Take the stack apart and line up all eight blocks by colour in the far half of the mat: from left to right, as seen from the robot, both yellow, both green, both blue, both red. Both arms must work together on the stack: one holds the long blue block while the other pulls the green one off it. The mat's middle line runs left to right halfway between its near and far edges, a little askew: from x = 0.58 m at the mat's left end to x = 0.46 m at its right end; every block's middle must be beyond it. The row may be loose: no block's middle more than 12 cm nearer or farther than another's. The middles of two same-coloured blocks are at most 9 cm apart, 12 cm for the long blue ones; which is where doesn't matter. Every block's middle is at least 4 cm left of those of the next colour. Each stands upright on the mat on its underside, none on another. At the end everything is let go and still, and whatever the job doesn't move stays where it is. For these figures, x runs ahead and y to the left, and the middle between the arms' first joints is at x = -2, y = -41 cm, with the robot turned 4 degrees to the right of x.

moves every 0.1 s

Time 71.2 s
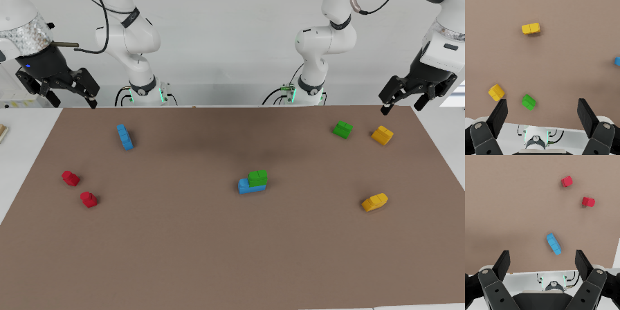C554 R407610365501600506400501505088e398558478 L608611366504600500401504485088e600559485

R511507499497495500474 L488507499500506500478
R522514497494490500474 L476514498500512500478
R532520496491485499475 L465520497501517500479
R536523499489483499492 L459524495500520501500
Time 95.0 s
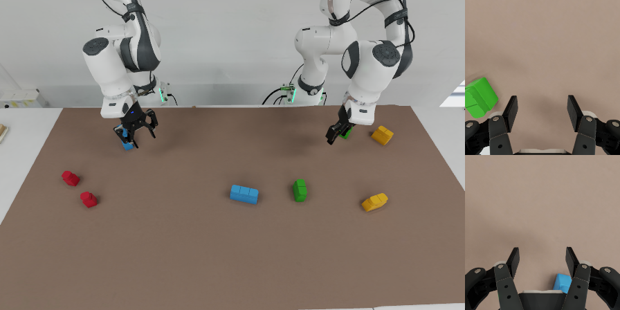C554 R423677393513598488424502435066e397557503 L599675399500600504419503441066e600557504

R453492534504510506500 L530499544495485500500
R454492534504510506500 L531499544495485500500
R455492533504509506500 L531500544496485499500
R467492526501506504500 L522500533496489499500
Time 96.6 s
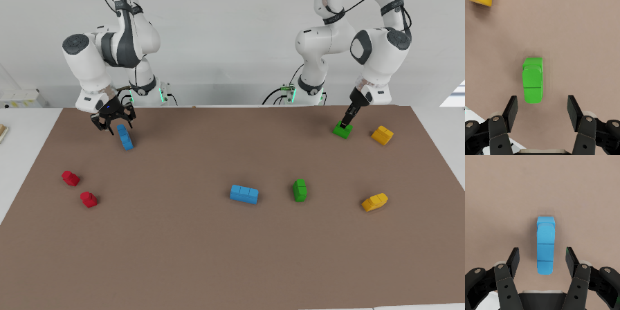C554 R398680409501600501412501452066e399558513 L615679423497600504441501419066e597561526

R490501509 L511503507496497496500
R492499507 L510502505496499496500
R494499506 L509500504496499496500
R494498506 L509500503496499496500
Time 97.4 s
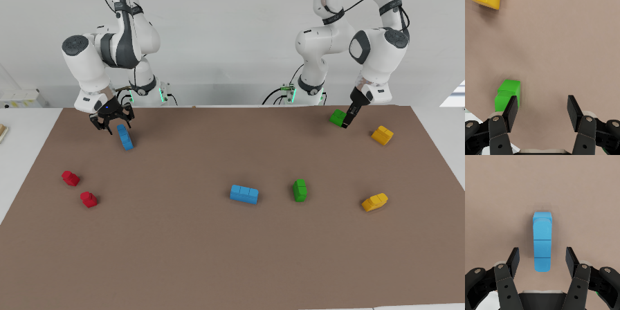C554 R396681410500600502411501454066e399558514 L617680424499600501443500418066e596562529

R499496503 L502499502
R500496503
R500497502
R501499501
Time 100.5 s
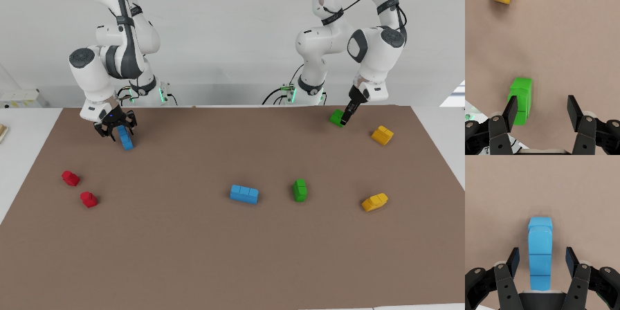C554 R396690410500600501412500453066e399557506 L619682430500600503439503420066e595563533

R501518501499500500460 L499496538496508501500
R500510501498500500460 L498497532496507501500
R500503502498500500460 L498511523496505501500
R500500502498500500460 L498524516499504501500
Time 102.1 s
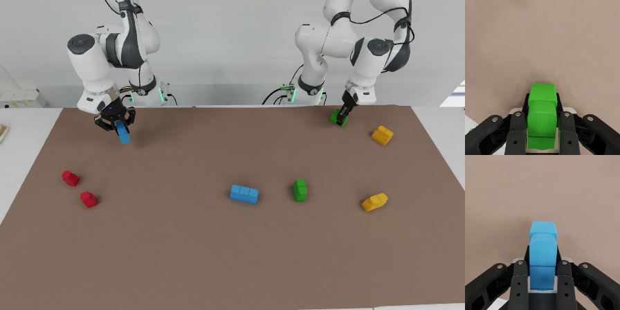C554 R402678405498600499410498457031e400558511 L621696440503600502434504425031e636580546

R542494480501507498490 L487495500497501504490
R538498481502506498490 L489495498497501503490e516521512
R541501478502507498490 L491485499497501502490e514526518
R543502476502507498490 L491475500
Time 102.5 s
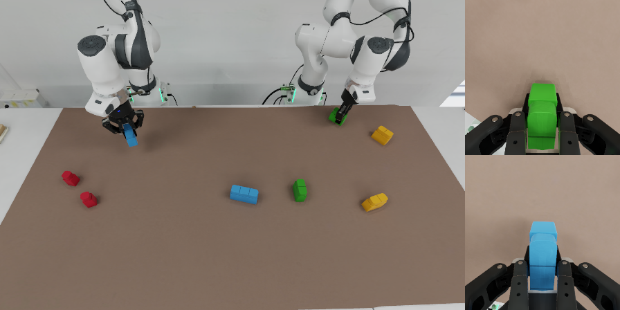C554 R411677399498600499408497461031e401557506 L620694441502600502434502425031e639585550

R538501479502507498490 L492473500
R539501478502507498490 L490465492498503502490
R539501477501507497490 L487458486499507503490
R538500479501507498490 L487457482500509503490
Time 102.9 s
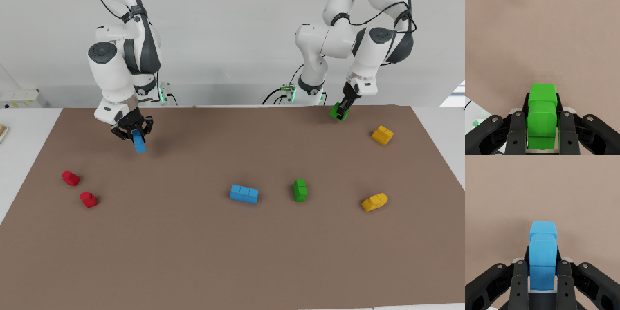C554 R420677393498600499406498465031e402556497 L619686440502600500432501426031e642591554

R540500478501507498490 L483464471500512503490
R541500477501507498490 L480473463501513503490
R539500478501506499490 L478481460502513502490
R539501478501506499490 L478489457504514501490
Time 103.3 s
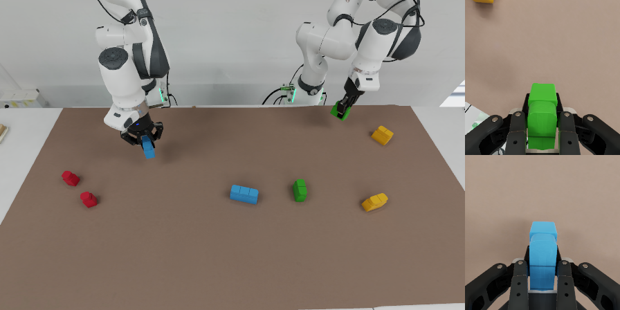C554 R430677386500600499405500469031e403557490 L614678431500600496425498434031e649591546

R538501477501506500490 L480496453505514500490
R536501478501506500490 L481500451504513500490
R536500477502506501490 L482501448504513500490
R535500477502506501490 L482502446503513499490
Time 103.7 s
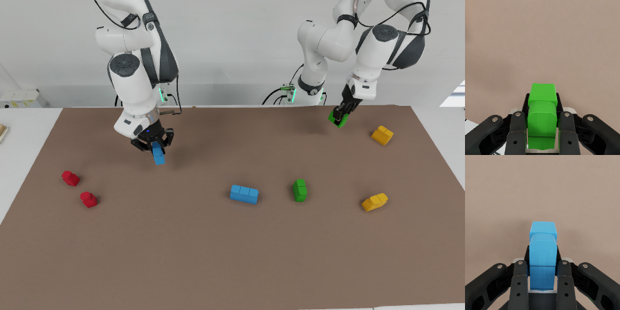C554 R440677380502600499403501474031e404558481 L608677420499600498418498443031e653583530

R534500477501506502490 L483501447503512499490
R535501477501506502490 L482501446502513499490
R536501477501506502490 L481500444502513499490
R535501478501506502490 L481500445501513499490
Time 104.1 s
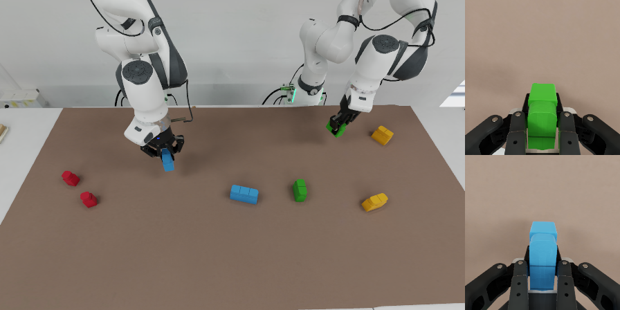C554 R449677374501600499402501478031e405560473 L603677408498600499412498452031e650576513

R535501477501506502490 L480499444501513498490
R536501477501506502490 L480499442500513498490
R535501478501505502490 L480498443500512498490
R536501477501506502490 L480497441499512498490e442472445
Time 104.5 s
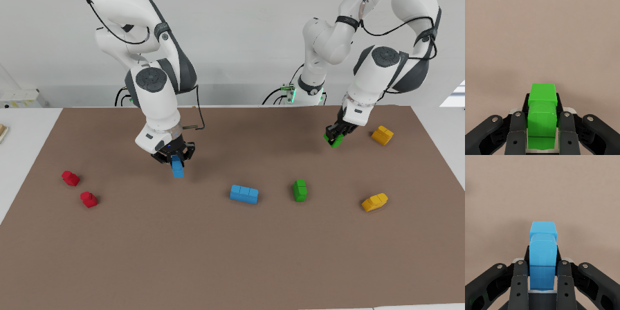C554 R457677368502600500402501482031e407563466 L598678397497600501408498461031e646572499

R537501476501506502490 L480496440499513497490e437474448
R535501477501506502490 L482495440498513497490
R536501477501506502490 L482493438497513496490
R537501476500506502490 L480491436496513496490
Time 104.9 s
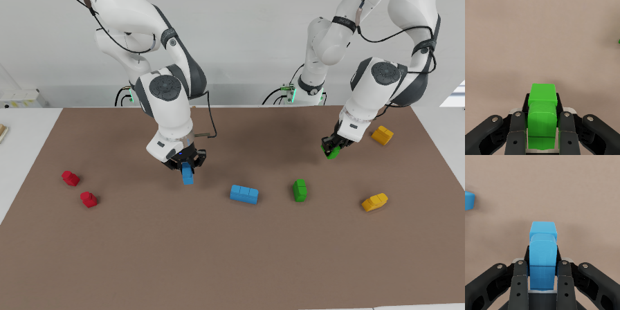C554 R467677361502600500401502487031e410568457 L592680384497600505404498472031e636568484

R536501477500506502490 L480488438495512496490
R537503477500506502490 L478486437494513497490
R535504477500505502490 L477483438494513498490
R533504478500505503490 L478481442494512500490
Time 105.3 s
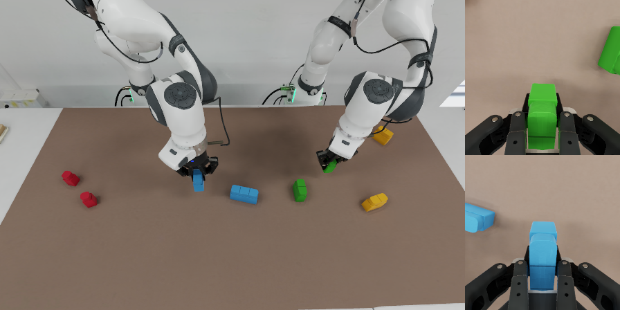C554 R476677355502600500400502491031e413572450 L588683372500600505402501481031e629569472

R526504483500504503490 L483479452494510500490
R521507486500504503490 L484482458495510501490
R517508488500504503490 L485486461495509502490
R515509490500504503490 L485489462495509503490
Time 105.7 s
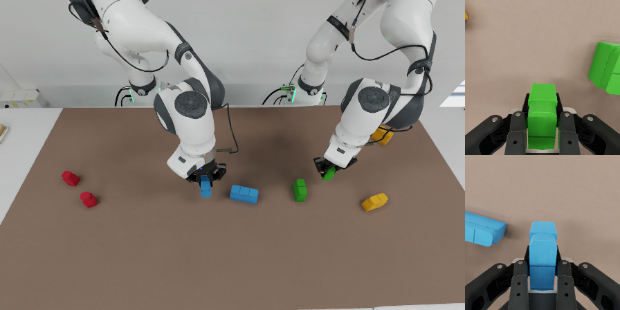C554 R482679350503600501400503494031e416578445 L585683364503600505401504488031e626572464

R513508492499504503490 L484489464495508504490
R512507494499503503490 L485487466495508504490
R511506495499503503490 L486485467495507504490
R511505496499503503490 L487483467494507503490
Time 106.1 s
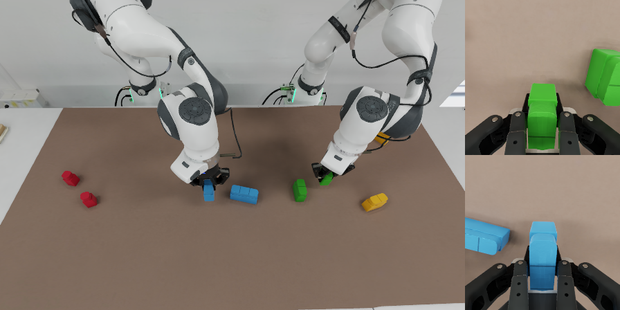C554 R484681348503600501400503495031e417580442 L584687361502600506400502492031e628576459

R510505496499503504490 L487481467494507502490
R510506496499503504490 L486480467494507502490
R509505497499502504490 L487479469494506502490
R507504498499502503490 L488477471493505502490
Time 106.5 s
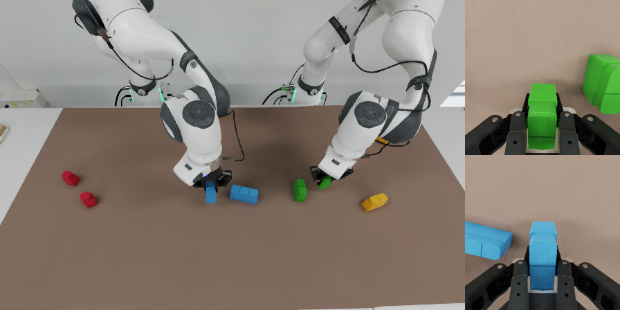C554 R486682347503600501400503496031e418582441 L582688359502600506400502494031e628578457

R506502499499502503490 L490476473493504502490
R504501500499502503490 L491475474493504502490
R504500501499502503490 L492475475493504502490
R504500501499502503490 L491474475493504502490
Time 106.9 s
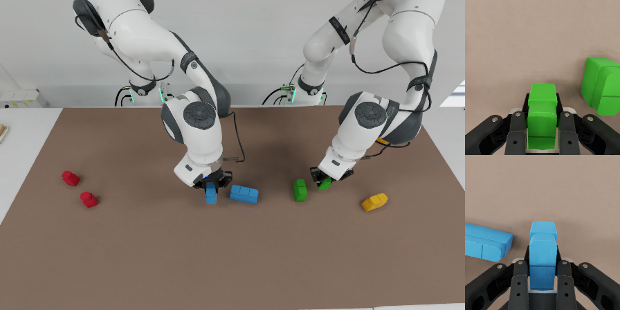C554 R486682347502600501400502497031e419582441 L582687357502600505400502496031e628578456

R504501501499501503490 L492477478494503502490
R503501501 L493484486496502502490
L496492493498501501490
L498498499
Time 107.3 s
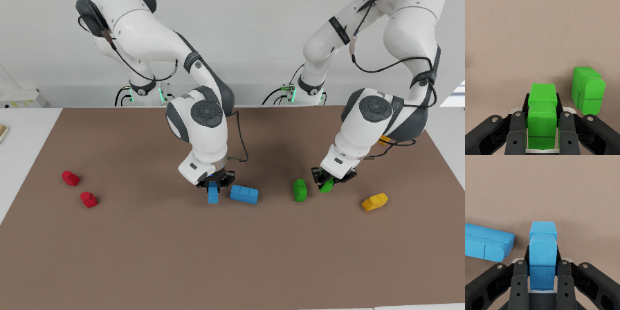C554 R488683348500600500400500498031e420583441 L580682352500600500400500498031e628578456

L499501502
L499501502
L499501502
L499501502
L499501502
L499501502
L499501502
L499501502
L499501502
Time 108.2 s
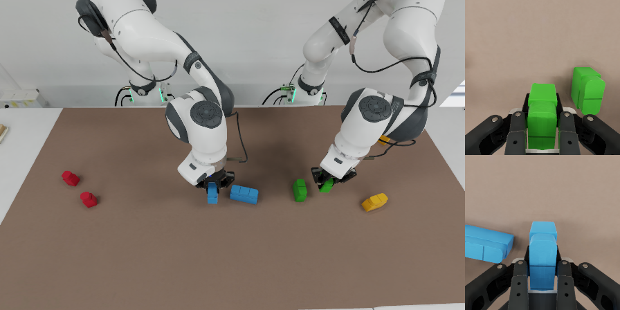C554 R487683347500600500400500498031e420583441 L580682352500600501400500498031e628578456

hold
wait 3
R502510498 L501502494
R503520496 L501504488
R504526495 L501513488
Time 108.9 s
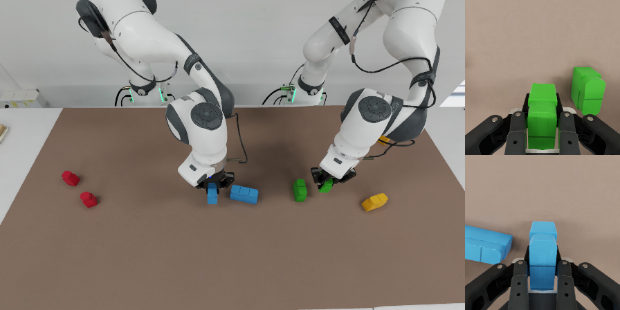C554 R487685347499600501400499498031e420584440 L580683352500600501400500498031e628579455

R505529493 L501521488
R506525492 L500525489
R505519492 L501526490
R505513493 L502522490
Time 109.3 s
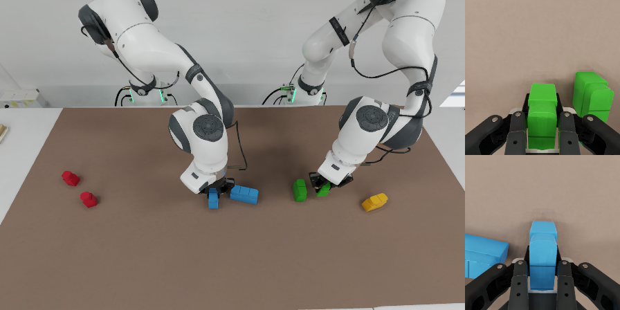C554 R487692347499600502400499497031e421587437 L580689352499600502400499498031e628581453

R504510494 L502517490
R503508494 L503513491
R503508495 L503511491498499498490
R503508495498501499519 L504510491498499498490
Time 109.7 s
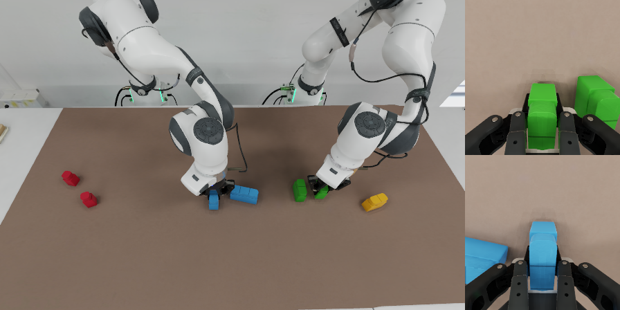C554 R488694347499600502400500497031e421588437 L579692352498600502400498499031e629583451

R503507495498501500519 L504510491498499498490
R502505495498501500519 L504509492498499497519
R502503495498501500512 L503508492498498497519
R502491497 L503505493498498497519
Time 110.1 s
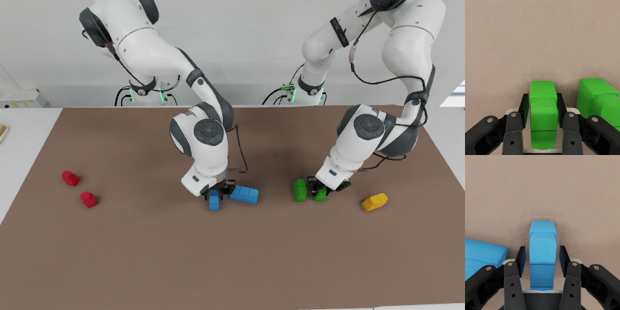C554 R488695347500600502400500497050e421588437 L579694351498600502400498500044e629584451

R501481499 L503503493498498498512
R500467500 L502491495498498498500
R499455502 L501481497498498497500
R483449507500494500516 L502466497499498497500
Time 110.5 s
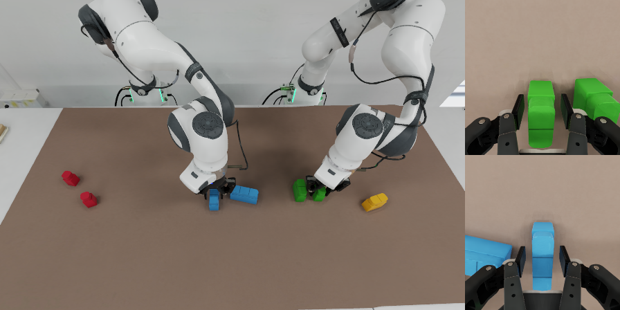C554 R487687345500600499400500497050e420586438 L578693351497600501400497500050e629583451

R469448510501487500516 L505454497499498497500
R456463514501484499516 L516452505500495496516
R449478517502484499500 L525454513500492496516
R448491522503485498500 L531460520501491496515
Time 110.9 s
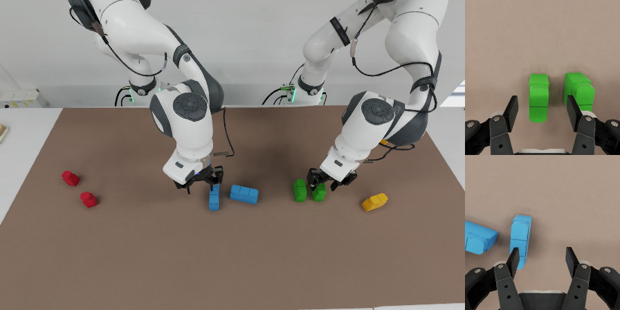C554 R476676344497600498402497483066e415579443 L578681350496600499400496497066e630580455

R450498523503485498500 L537472529501491496500e498472539
R453500522502485497500 L540484536502491495500
R454500521501485497500 L541492540502491495500
R454499521501485496500 L542497540502490496500
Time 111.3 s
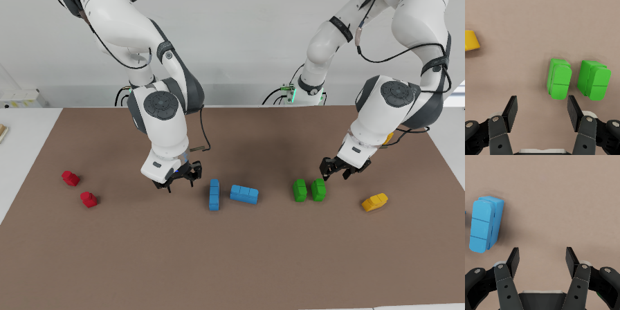C554 R460676346497600500406497467066e409573448 L588675357496600499401496489067e632574465

R454498521501485496500 L541499539501490496500
R454497521501485497500 L540501537501491496500
R454496521501485497500 L540502537501491495500
R454497520500485497500 L540503537501492495500
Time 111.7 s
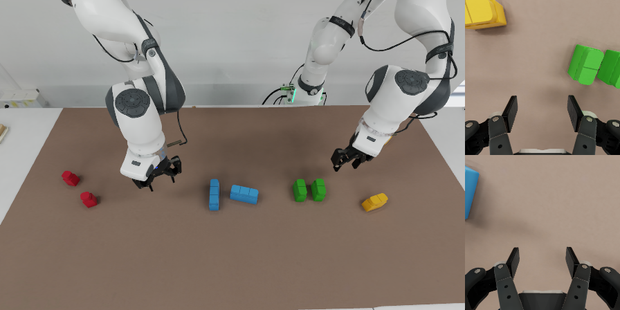C554 R446676349497600500412497453066e405569453 L598674366496600499402496480067e633570476

R455497520500486496500 L539504536501492495500
R454497519500486496500 L539505536501492496500
R454497519500486497500 L539506536501492496500
R454497518500486497500 L538507535502491497500
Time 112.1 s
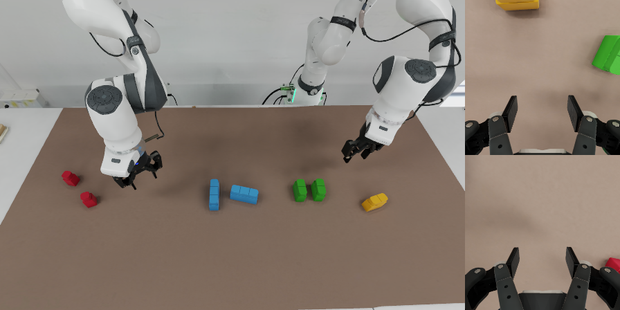C554 R433676351497600501419498441066e401566457 L607673374498600499403497474067e634567485

R454497518500486497500 L537507535502491497500
R453497517500486497500 L536507534501491498500
R453497517499486497500 L534506534501491498500
R453497516499486496500 L534506535501491498500
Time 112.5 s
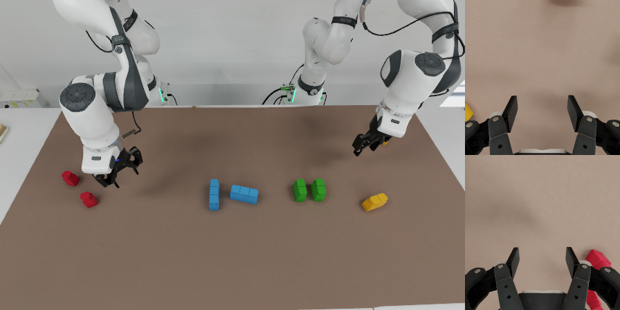C554 R418676353497600501429499429066e399564461 L619674382499600500406499466067e634565494

R454497516499486496500 L532505535500491499500
R454497516499486496500 L531504536500491500500
R455497516499486497500 L530503538500491501500
R455497516499486497500 L530503539500491501500e518511542
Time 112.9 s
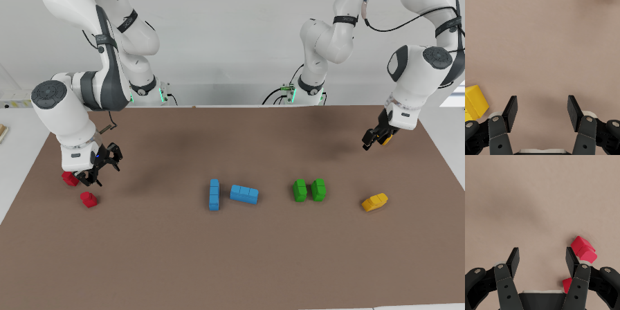C554 R401676355497600502443500418066e396563464 L630674390501600499409500458067e637566503

R456496516499487497500 L530502540501491501500e516511542
R456496515498487496500 L531503540501490501500
R456496515498486496500 L531503540502491500500
R456497515498486497500 L530503540502491500500
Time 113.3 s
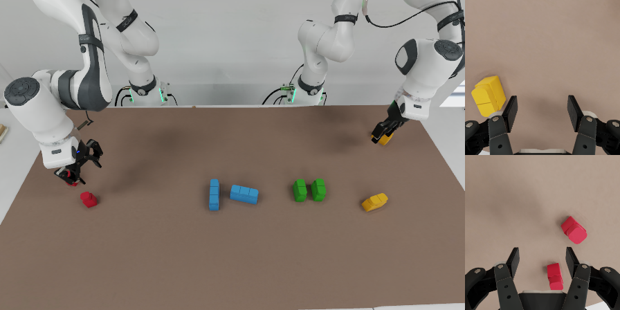C554 R386676357497600502456500410066e393562466 L640674399500600499413499451067e639568513

R456497515498486497500 L529504540502491500500
R458498514498487497500 L529504540501491500500
R462498513498488496500 L526505538501491500500
R472498512498491496500 L519504532501493500500e503510530
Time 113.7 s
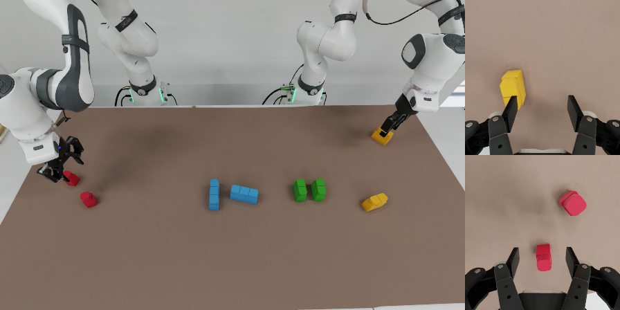C554 R372676360497600502469501405066e391562467 L650674407499600498417498444067e640570521

R478501510498492497500 L514508528502494499500e502508523
R484504509498493497500 L511510525502495499500
R487506508498493497500 L510513523503495498500
R488507508498494497500 L509513520502495499500
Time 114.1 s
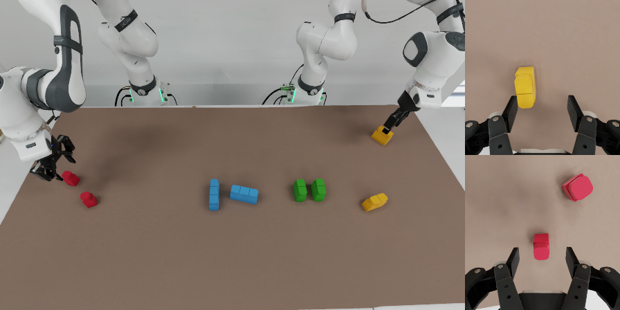C554 R366677361497600502477501403066e390562467 L654675411499600499419499441067e639571525

R489507506498495497500 L508512518502496499500
R491507505498496497500 L507512516502496499500
R492507504498497497500 L506512515501496499500
R493507504498497497500 L506512515501496499500
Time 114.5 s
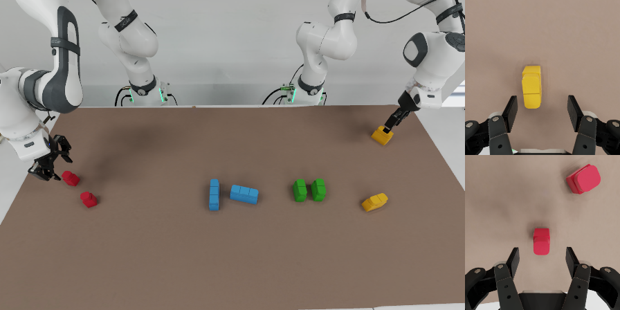C554 R363678362497600502482501402066e389562467 L656677414500600500420499439067e639571526

R492507504498497497500 L506512515501496500500
R493507503499498497500 L505511513500497500500
R496505503499499497500 L504510511
R498504502498500497500 L502509510
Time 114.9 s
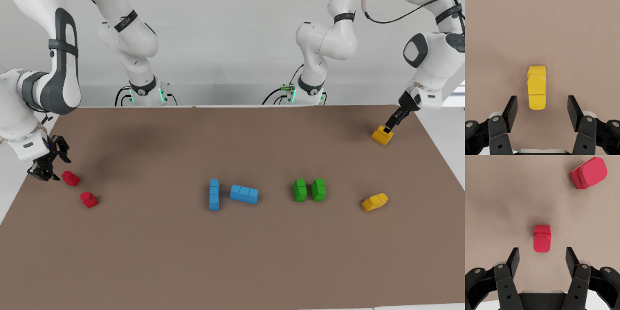C554 R361680363497600502484501401066e389562467 L657678415500600500421499438067e639571526

R500503501498500497500 L500508509
R500502501498500497500 L500507509
R500502502498500497500 L500507509
R500502502499501497500 L500507509
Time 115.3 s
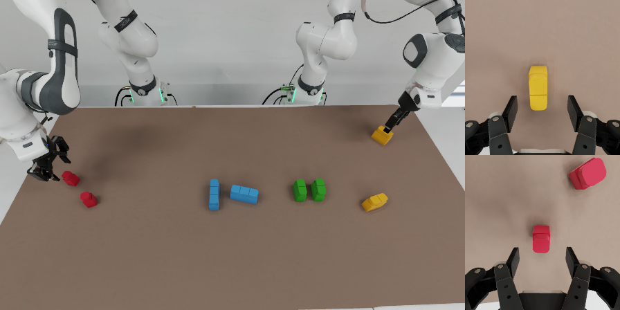C554 R361680362499600501484501401066e388562467 L658679416500600500421500438067e639571527

R500501502 L499506507
L498504505
L499501502
hold
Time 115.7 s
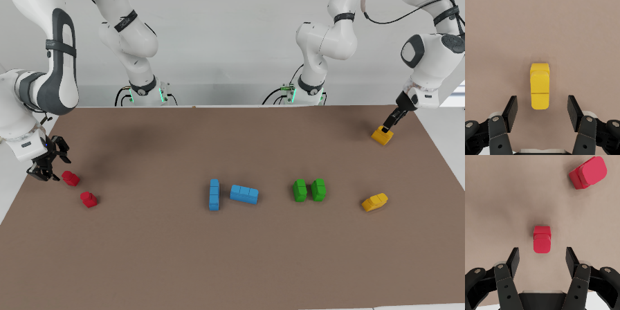C554 R361680363500600501484501401066e388562467 L657680417499600499422499437067e640573529

hold
hold
hold
hold
R500514500 L502515500
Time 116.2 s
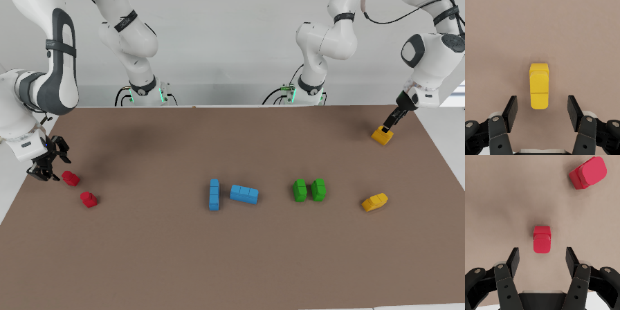C554 R361680363500600501484501401066e388562467 L657680417499600499422498437067e640573530

R500528499 L503530499
R500537497 L502538497
R499541496 L502541495
R499536495 L503534495503500497500
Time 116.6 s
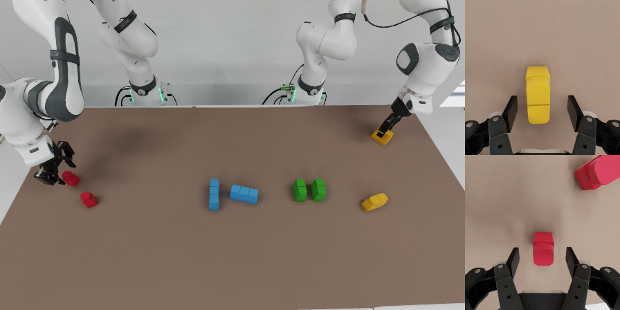C554 R361689363501600500483500401066e387564464 L656689417496600497422495437067e643574527

R498529495 L506526495503500496500
R498518496500500501460 L508517496503500495460
R498510497500500502460 L510510497503500495460e486484472
R497504497500500502460 L510505498503500495460e486485478
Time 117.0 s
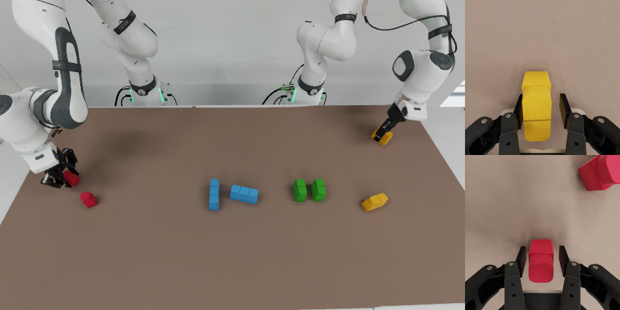C554 R361695362501600500483500401049e385565460 L655694417496600498422495438047e644573523

R498501498501500502460 L510502498503500495460
R498500498501500502468 L509501498502500496469
R498500498501500502470 L509501498502500496469
R498486500501500502470 L507488500502500496469
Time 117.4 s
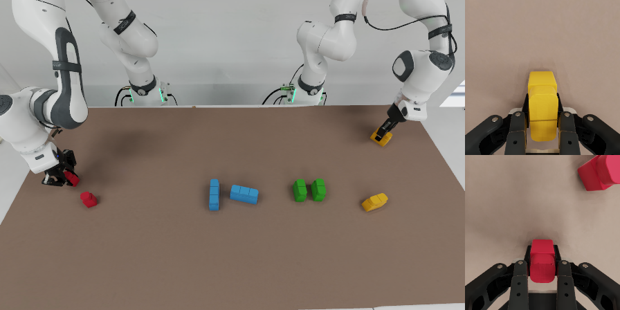C554 R361695362501600500483500401031e386565461 L656694417497600498422496438031e643572522

R499472502501500502470 L506476502502500496490
R502456501501499502490 L505460495503493496490
R506444501 L502450488503487498490
R516447497501497501490 L498455475502482500490
